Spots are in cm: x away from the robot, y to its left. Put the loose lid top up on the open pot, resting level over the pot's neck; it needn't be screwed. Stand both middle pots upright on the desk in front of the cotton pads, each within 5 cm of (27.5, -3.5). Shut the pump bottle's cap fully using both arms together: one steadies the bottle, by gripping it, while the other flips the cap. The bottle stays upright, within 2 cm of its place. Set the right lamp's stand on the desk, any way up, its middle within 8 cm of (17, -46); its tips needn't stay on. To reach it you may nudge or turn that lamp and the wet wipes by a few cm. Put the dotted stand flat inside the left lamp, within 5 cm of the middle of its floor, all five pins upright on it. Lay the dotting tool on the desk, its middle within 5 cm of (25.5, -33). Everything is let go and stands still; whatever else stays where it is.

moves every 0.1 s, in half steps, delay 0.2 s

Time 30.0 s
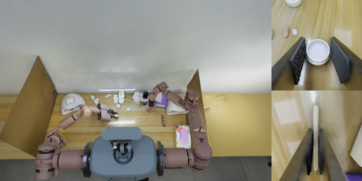C556 R536842431487599503519500598006e597741385 L467838413570570514519500402032e362784351

R499498502500500500521 L493474512500498500500
R499498502500500500509 L477480538500490500500
L464492561500486500500
R500476500 L457498571500484500500
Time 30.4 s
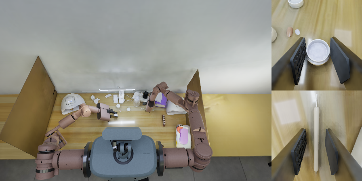C556 R535842431486599502519500598026e597740385 L466835415569570515521500402032e361783352

R499452502 L456498572500484500500
R489454494505512504500 L462502564500486500500
R482468484508526509500 L469504555501488498500e512502504
R473480476511534511522 L484514530501492498500e512510497
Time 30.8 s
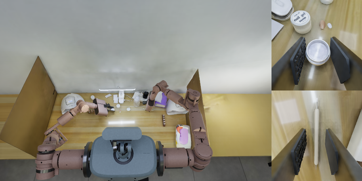C556 R534836430486599504523499597026e599738385 L456836430567571523532500405032e361781354

R464486474511542511522 L497522508
R447488476511544511508 L501516498
R438488479512544514500 L501504498
R427488486512546514500
